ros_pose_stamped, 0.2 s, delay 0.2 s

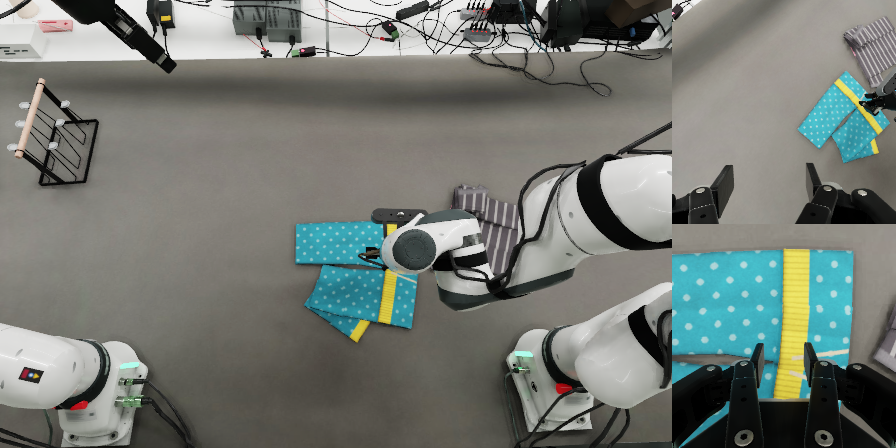R 258 -162 78, 29 -3 -96, -6 -100 2, 38. L 450 263 542, 7 -36 -93, -74 -64 19, 63. Camera -66 -7 1043, 39 -2 -92, -3 -100 1
right_pose: {position: {x: 0.2577, y: -0.1619, z: 0.0778}, orientation: {x: 0.988, y: -0.027, z: 0.149, w: 0.013}}
right_gripper: {position: 0.0381}
left_pose: {position: {x: 0.4505, y: 0.2635, z: 0.5417}, orientation: {x: 0.900, y: -0.395, z: 0.107, w: 0.151}}
left_gripper: {position: 0.0632}

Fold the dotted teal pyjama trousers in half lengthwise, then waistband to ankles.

right_pose: {position: {x: 0.2602, y: -0.1593, z: 0.0613}, orientation: {x: 0.988, y: -0.047, z: 0.150, w: 0.003}}
right_gripper: {position: 0.0380}
left_pose: {position: {x: 0.4505, y: 0.2636, z: 0.5417}, orientation: {x: 0.900, y: -0.394, z: 0.108, w: 0.152}}
left_gripper: {position: 0.0627}
